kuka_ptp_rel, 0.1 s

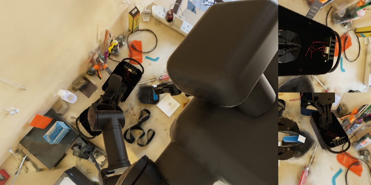R joints 43 -18 21 -122 -46 24 -23, 184 -59 98, 52 33 -79, -13 -88 -45, 19. L joints -5 22 -38 -83 -14 21 -39, 340 18 20, 18 -60 -78, -96 -29 0, 0. Camera 104 162 1063, 13 -16 -98, -76 -64 0

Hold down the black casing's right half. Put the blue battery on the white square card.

R: PTP_REL {A1 -0.48, A2 0.20, A3 -2.16, A4 0.34, A5 -6.11, A6 4.12, A7 -2.55}
R: GRIP(0.0)
